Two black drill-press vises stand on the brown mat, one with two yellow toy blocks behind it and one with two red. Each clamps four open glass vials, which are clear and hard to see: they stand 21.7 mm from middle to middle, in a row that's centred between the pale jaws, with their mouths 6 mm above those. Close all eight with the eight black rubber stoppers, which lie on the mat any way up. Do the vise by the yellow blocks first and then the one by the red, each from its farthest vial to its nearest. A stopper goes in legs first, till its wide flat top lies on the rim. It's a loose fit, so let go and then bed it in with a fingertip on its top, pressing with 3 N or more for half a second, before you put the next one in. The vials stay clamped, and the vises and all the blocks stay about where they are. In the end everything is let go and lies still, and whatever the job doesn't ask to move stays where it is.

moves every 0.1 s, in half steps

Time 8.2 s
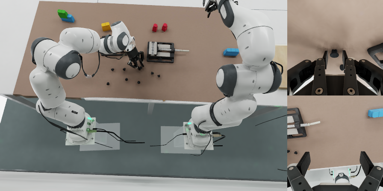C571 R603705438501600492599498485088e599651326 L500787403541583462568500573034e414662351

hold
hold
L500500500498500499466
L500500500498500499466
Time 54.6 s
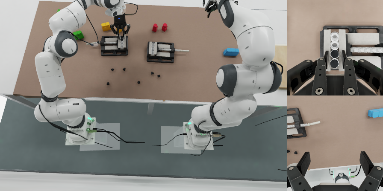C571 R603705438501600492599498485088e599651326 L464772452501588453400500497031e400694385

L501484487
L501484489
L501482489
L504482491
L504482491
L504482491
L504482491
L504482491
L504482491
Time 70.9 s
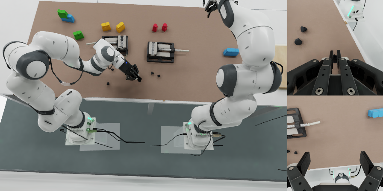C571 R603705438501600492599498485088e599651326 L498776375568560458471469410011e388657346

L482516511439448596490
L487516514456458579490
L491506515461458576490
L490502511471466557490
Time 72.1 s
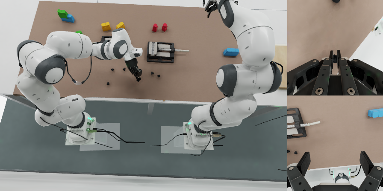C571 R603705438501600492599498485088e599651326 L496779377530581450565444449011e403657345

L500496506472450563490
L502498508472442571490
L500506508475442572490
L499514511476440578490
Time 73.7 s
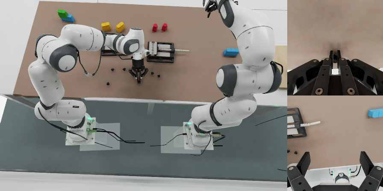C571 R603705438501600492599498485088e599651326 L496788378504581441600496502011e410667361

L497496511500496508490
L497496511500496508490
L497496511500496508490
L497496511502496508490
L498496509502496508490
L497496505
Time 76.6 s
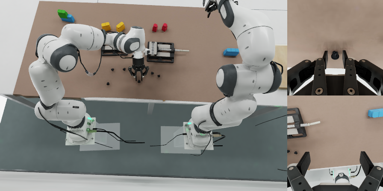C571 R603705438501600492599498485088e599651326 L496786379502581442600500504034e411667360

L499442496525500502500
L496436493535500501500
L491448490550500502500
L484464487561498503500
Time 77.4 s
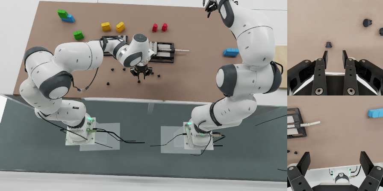C571 R603705438501600492599498485088e599651326 L500776378501599485600499503034e412654329

L465508499573498504500
L466508502573498504500
L466506504573498504500
L466506504571498505500
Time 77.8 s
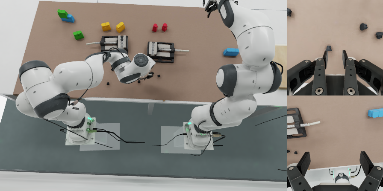C571 R603705438501600492599498485088e599651326 L501776377500598518600499503034e413652311

L465504507571498505500
L462504514573498504500
L459508518569498505500
L456510523565498506500
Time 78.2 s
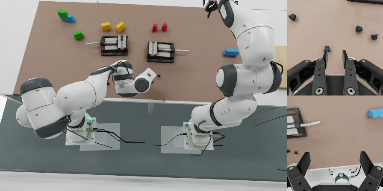C571 R603705438501600492599498485088e599651326 L501776374500589546600498503034e416655295

L456514530555498507500
L459516533549498506500
L463516534538498505500
L465516533530498505500
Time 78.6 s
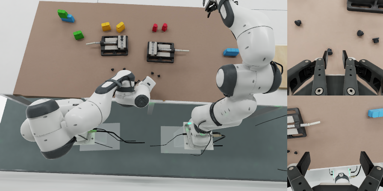C571 R603705438501600492599498485088e599651326 L500777374499578563600499504034e420662279

L468516531519500503500
L470518530513500503500
L472518528509500502500
L473518525507500502500
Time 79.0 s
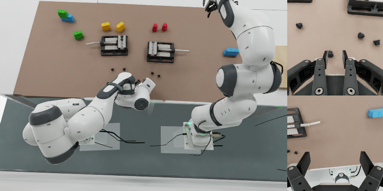C571 R603705438501600492599498485088e599651326 L499777375498575566600499504034e422665275

L473516523507500502500
L474516521507500502500
L474516519507500502500
L474516519507500502500
L474514521507500502500
L474514521507500502500
L474514521507500502500
L474514521507500502500
L474514521507500502500
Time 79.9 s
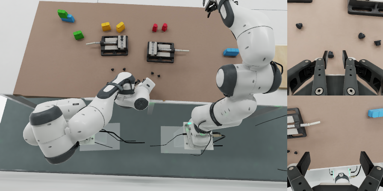C571 R603705438501600492599498485088e599651326 L499778375498575566600499504034e422665275

L476512518507500502500
L481508515507500502500
L492502508
L499498502
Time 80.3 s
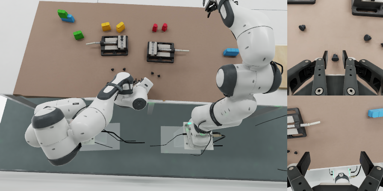C571 R603705438501600492599498485088e599651326 L496780378497574568600500504034e424667273

hold
hold
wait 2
L502506500
L502512500
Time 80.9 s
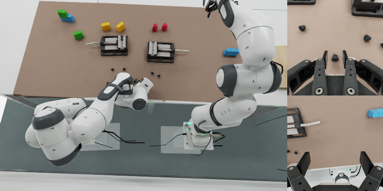C571 R603705438501600492599498485088e599651326 L496780377497573568600500504034e424667273

L500520500
L500526502
L499526502
L499524504
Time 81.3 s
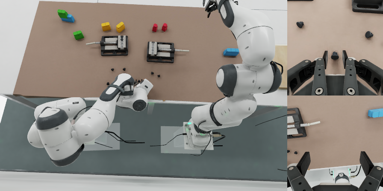C571 R603705438501600492599498485088e599651326 L496784377497573568600500504034e427668273

L499520504
L501516504
L502510501
L502508501
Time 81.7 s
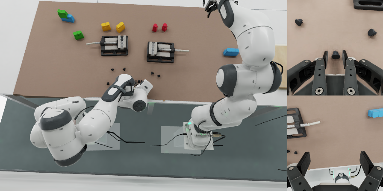C571 R603705438501600492599498485088e599651326 L496786377497573568600501504034e429670272

L504504501
L504502501
hold
hold
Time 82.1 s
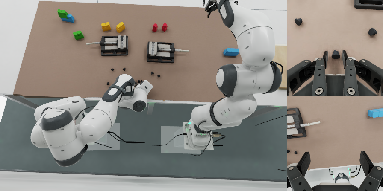C571 R603705438501600492599498485088e599651326 L496787377497573568600501504034e429670272

L504500501
hold
hold
hold
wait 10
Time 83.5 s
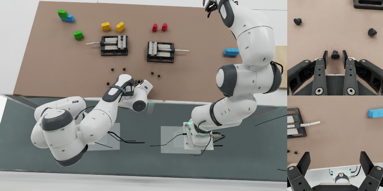C571 R603705438501600492599498485088e599651326 L496787378497573568600500503034e430670272

L502498500500498500466
L502498500500498500466
L500498498498498500467
L498500499498498500483
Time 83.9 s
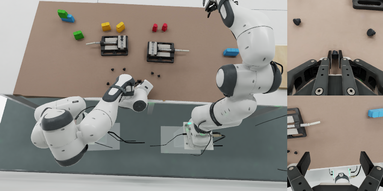C571 R603705438501600492599498485088e599651326 L496787378498573568600500504017e430670272

L498500499498498500483
L498500499498498500483
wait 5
L498500499
hold
hold
hold
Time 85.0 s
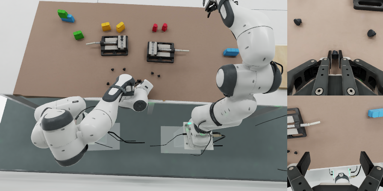C571 R603705438501600492599498485088e599651326 L496787378497573568600500505017e430670272

hold
hold
hold
hold
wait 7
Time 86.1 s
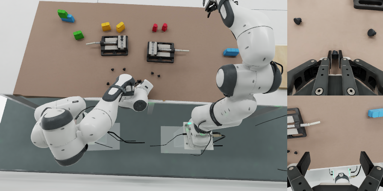C571 R603705438501600492599498485088e599651326 L496787378497573568600500505017e429670273

L498490500
L498482500
L496462507496502501490
L493446512492502500490
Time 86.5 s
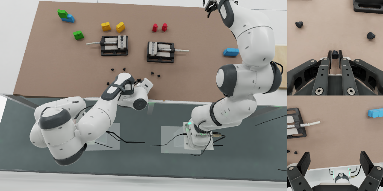C571 R603705438501600492599498485088e599651326 L496783379497573568600500504017e427668274

L483426529481502499490
L476416543470500497490
L466424560456500497490
L462440569446500497490
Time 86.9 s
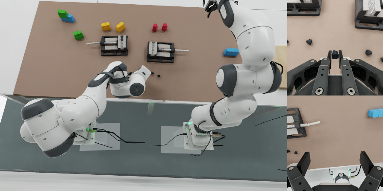C571 R603705438501600492599498485088e599651326 L491769388496580559600501505017e417660283

L463460575441502496490
L468472580441502496490
L475482582443502496490
L480484585445502495490
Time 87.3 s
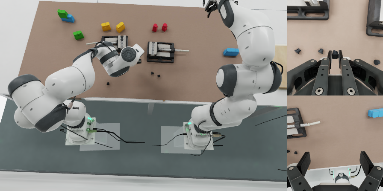C571 R603705438501600492599498485088e599651326 L482764402496594533600502505017e410652303

L485488588447502493490
L486490592449502492490
L487492598451500492490
L485494605451498494490
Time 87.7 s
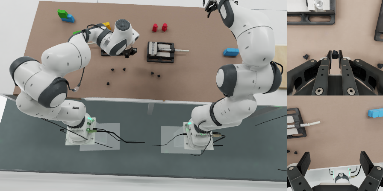C571 R603705438501600492599498485088e599651326 L475764413498600506600502503017e408652323

L482492612451498494490
L481492616449498494490
L482496620449498492490
L481500622449496492490
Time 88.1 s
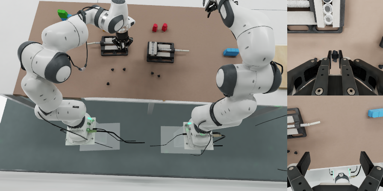C571 R603705438501600492599498485088e599651326 L469764426499598478600502502018e406659347

L484510617455496493490
L486516611462496495490
L491518597470498497490
L492516584480498501490
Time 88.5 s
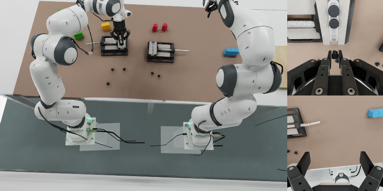C571 R603705438501600492599498485088e599651326 L466768438503589455600498503018e405673368

L495508569488498503490
L494500557497500505490
L495496547504500507490
L495494536508500508490
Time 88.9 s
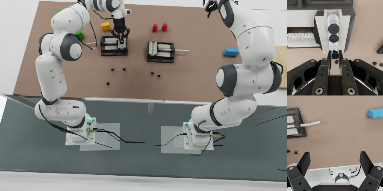C571 R603705438501600492599498485088e599651326 L466771442505585448600496504018e406682377

L493490531511500510490
L490490527511500510490
L488488528511500510490
L488488528511498510490
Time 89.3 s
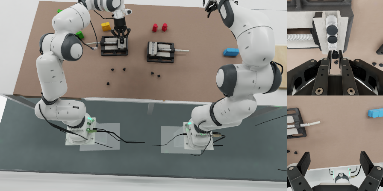C571 R603705438501600492599498485088e599651326 L466771443505585448600496503018e407683377

L488490528511498510490
L488490528511498510490
L488490528511498510490
L488490528511498510490
L488490528511498510490
L490490527511500510490
L493492522508498508490
L498498515505498505490
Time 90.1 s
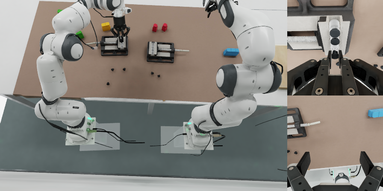C571 R603705438501600492599498485088e599651326 L465770445503587451600498502018e407683377

L498504509503496505490
L498508507503496503490
L498508507503496503490
L500508508503496503490
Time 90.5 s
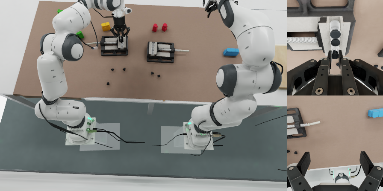C571 R603705438501600492599498485088e599651326 L465771445502587450600499502018e407683378

L500506508505496503490
L500504508505496503490
L500502508505496503490
L500500508505496503490
L500500508505496503490
L500500508505496503490
L500500508505496503490
L500500508505496503490
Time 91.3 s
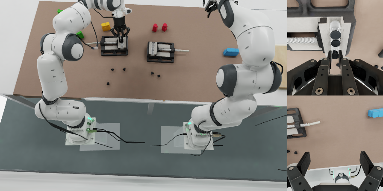C571 R603705438501600492599498485088e599651326 L465771445502587450600499502018e407684378

L500500508505496503490
L501500506
hold
hold
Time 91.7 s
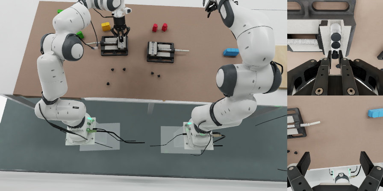C571 R603705438501600492599498485088e599651326 L465772446502588452600500504018e407684378

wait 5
L498500499
L498504499
L498506499
L499508496
L499510496
L499510496
L499512496
L499512496
L499512496
L497510497
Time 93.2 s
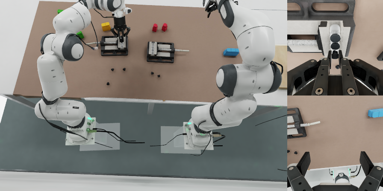C571 R603705438501600492599498485088e599651326 L465772447502588452600500504018e408684378

L497510497
L497508497
L498506499
L498506499
L498506499
L498506499
L498506499
L498506499
